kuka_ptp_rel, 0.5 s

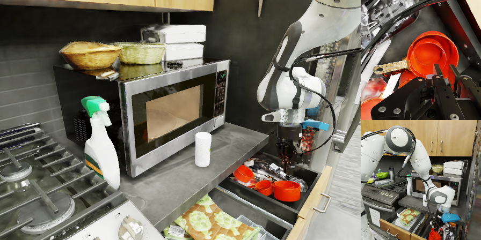R joints -24 33 -13 -125 14 141 -102, 371 -298 -18, -21 16 -96, -78 57 26, 16. Camera 147 451 451, 66 -65 -38, -70 -71 1

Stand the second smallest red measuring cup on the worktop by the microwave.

PTP_REL {A1 -0.83, A2 3.67, A3 1.47, A4 -0.30, A5 -0.16, A6 4.23, A7 -3.55}
GRIP(15.1)
